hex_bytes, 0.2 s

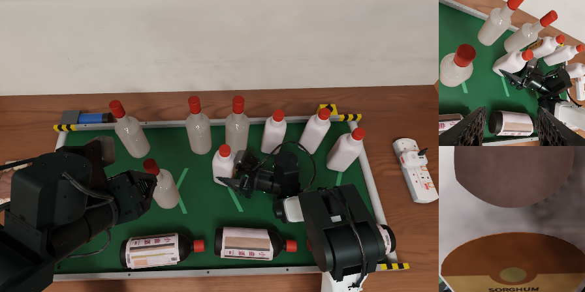R -2 757 333, -91 20 36, 37 -1 93, 55. L -143 464 181, 36 67 65, 86 -51 6, 44. Camera 843, -2 88 48, 100 2 0

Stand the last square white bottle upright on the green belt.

80E83A7D87F17FE800DAE800800800800800800893
